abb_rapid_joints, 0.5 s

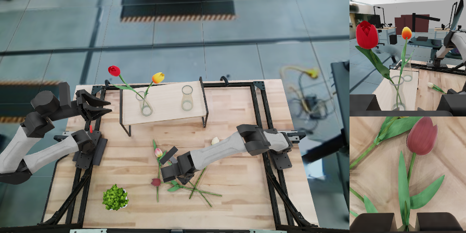R joints 6 136 111 -59 9 61, -147 -30 34, 11 14 -98, 72 -69 -2, 3. L joints 51 22 47 -30 24 2, 77 274 328, 29 -95 -8, -96 -29 0, 30. Camera -302 -28 1035, 43 5 -90, 1 -100 -5
T_ROB_R: MoveAbsJ [5.7,135.6,110.8,-59.4,8.6,60.7], vmax, fine, tool0;
T_ROB_R: g_MoveTo 2.6;
T_ROB_L: MoveAbsJ [50.6,21.6,46.5,-30.4,24.1,2.2], vmax, fine, tool0;
T_ROB_L: g_MoveTo 29.8;

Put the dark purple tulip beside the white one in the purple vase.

T_ROB_R: MoveAbsJ [-1.3,118.1,113.2,-56.9,16.7,39.0], vmax, fine, tool0;
T_ROB_R: g_MoveTo 0.0;
T_ROB_L: g_MoveTo 29.5;
